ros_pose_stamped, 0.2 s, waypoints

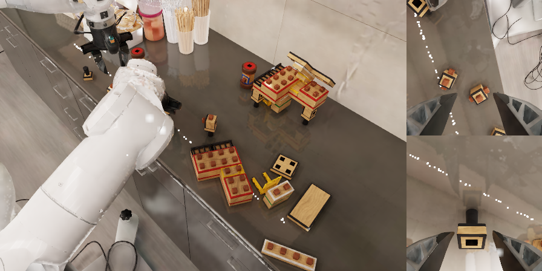R 524 158 47, 42 26 -87, -53 85 0, 44. L 462 314 152, 0 0 -100, -97 22 0, 43. Camera 133 -458 807, 42 46 -78, 74 -67 0
right_pose: {position: {x: 0.5238, y: 0.1577, z: 0.0471}, orientation: {x: -0.265, y: 0.931, z: 0.070, w: 0.243}}
right_gripper: {position: 0.0436}
left_pose: {position: {x: 0.4616, y: 0.3144, z: 0.1525}, orientation: {x: 0.623, y: -0.782, z: -0.001, w: 0.000}}
left_gripper: {position: 0.0427}

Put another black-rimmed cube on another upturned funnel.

right_pose: {position: {x: 0.5167, y: 0.1532, z: 0.0786}, orientation: {x: -0.264, y: 0.930, z: 0.072, w: 0.246}}
right_gripper: {position: 0.0443}
left_gripper: {position: 0.0440}
